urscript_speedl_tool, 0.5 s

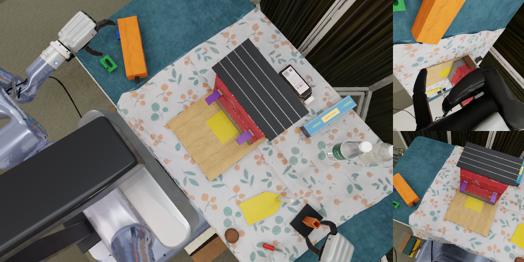R 372 951 -166, -41 75 52, 67 -14 73, 56, tips -36 57 130, -37 132 138, -33 84 80, -50 84 71, -68 90 65. L -292 899 449, 78 62 -9, 49 -52 70, 99, tips 45 33 128, 48 147 139, 39 83 80, 54 85 69, 70 91 59. Camera 1108, 0 99 16, 100 0 0

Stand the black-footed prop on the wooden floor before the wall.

speedl(in_tool([-0.014, 0.037, 0.011, 0.12, -0.01, 0.12]), a=5) # right
rq_move(120) # right
set_thumb([0.000, 0.000, 0.000]) # right
set_index([0.000, 0.000, 0.000]) # right
set_middle([0.000, 0.000, 0.000]) # right
set_ring([0.000, 0.000, 0.000]) # right
set_little([0.000, 0.000, 0.000]) # right
speedl(in_tool([0.000, 0.000, 0.000, 0.00, 0.00, 0.00]), a=5) # left
rq_move(0) # left
set_thumb([0.000, 0.000, 0.000]) # left
set_index([0.000, 0.000, 0.000]) # left
set_middle([0.000, 0.000, 0.000]) # left
set_ring([0.000, 0.000, 0.000]) # left
set_little([0.000, 0.000, 0.000]) # left
